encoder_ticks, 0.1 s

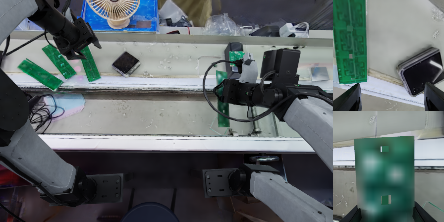R joints -7 71 36 -27 -21 4, 280 -200 191, 47 31 -82, 0 -93 -36, 46. L joints 4 116 96 -60 13 -25, 430 227 213, 19 -20 -96, 44 -86 27, 61. Camera 57 5 682, 31 -4 -95, -4 -100 3
1972,2853,2453,1738,1805,2096,46,2098,3365,3137,1369,2190,1769,61

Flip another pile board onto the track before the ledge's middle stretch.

1931,2862,2457,1690,1910,2003,34,2108,3478,3271,1250,2064,1837,62
